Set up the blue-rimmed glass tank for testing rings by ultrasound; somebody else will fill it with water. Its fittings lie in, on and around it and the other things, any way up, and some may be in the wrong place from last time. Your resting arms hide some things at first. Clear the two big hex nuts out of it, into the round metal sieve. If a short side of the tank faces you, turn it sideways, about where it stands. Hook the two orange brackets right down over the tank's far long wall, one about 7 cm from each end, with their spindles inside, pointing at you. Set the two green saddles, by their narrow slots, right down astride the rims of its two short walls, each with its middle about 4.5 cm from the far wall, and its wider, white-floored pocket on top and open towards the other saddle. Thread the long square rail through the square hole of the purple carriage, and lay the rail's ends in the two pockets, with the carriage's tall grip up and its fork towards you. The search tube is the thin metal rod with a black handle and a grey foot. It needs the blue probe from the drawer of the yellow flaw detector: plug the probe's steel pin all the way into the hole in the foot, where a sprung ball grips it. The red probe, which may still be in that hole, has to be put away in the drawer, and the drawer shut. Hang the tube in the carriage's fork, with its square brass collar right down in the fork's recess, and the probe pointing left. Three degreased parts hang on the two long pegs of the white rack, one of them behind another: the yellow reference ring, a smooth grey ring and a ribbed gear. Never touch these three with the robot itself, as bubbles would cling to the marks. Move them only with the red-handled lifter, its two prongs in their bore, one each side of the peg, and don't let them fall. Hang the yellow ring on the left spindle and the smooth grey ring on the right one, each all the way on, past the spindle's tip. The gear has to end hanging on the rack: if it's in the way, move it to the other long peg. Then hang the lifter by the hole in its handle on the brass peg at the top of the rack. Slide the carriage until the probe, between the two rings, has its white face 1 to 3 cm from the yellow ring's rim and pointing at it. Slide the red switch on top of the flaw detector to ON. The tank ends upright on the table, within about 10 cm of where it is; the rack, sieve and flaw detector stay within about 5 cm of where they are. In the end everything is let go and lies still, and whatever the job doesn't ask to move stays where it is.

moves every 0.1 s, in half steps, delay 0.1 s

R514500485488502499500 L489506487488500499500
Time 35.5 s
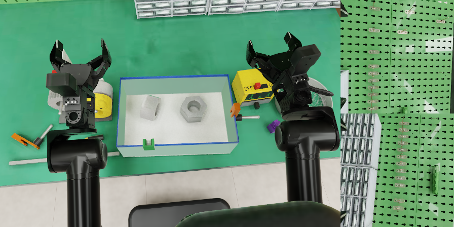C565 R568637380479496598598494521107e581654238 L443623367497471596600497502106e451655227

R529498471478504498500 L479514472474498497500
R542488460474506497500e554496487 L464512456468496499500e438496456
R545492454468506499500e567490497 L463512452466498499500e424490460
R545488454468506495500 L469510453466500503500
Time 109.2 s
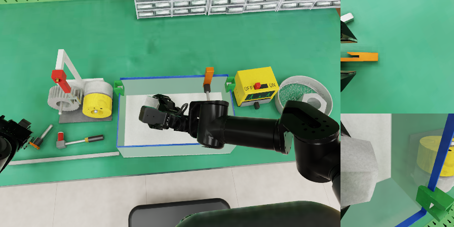C565 R481705352443562554526451583086e574620285 L369702322456586524546499589043e395606236

R501462510e522494502
R502472502
R502480500
R502478504
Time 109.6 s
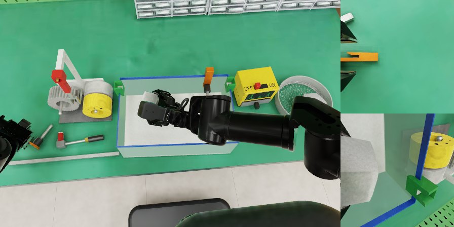C565 R481699353443562554526451583086e578618286 L369702322456586524546499589043e395606236

R501478506
R502480504
R502480504
R502480504
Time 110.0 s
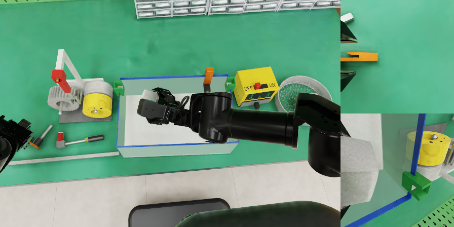C565 R481696353443562554526451583086e579616287 L369702322456586524546499589043e395606236

R501484506
R501490506
R502496504
R502496504
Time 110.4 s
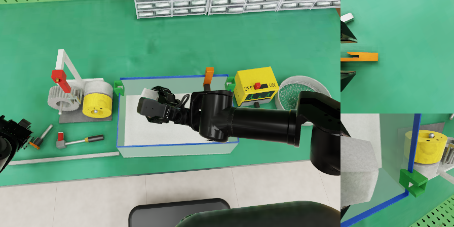C565 R481694353443562555526450583086e580616288 L369702322456586524546499589043e395606236

R502496504
R500496504
R500498502
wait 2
R531478491497508510490
R562456482494516519490
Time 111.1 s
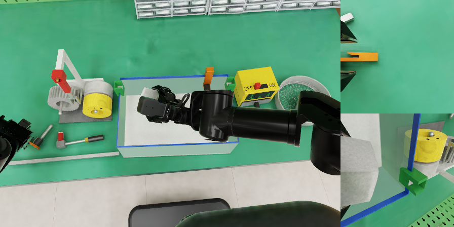C565 R482692353442560556530452582086e585615287 L369702322456586524546499589043e395606236

R589446479492522523490
R595442473489524525490
R597438472489524527490
R599438474489524527490
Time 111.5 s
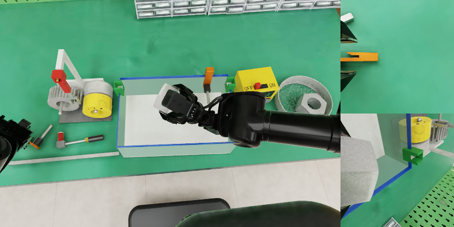C565 R501679348442553562551464578086e605613281 L369702322456586524546499589043e395606236

R601442474489524527490e603494432
R603444476489526525490e596490427
R592460481490522519490
R576472488495516514490
